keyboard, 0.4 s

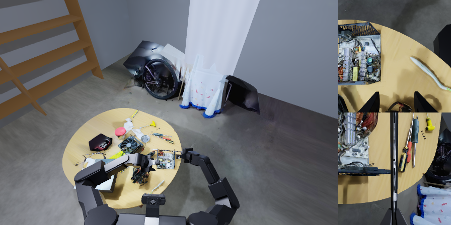R 116 1070 604, -47 60 64, 6 -70 71, 4. L -80 1012 457, 54 83 12, -4 17 -98, 33. Camera 1214, 1 73 69, 100 -2 0

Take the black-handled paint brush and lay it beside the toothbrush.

R> a25 r7 s88 i10 x4 L> d2 w4 e1
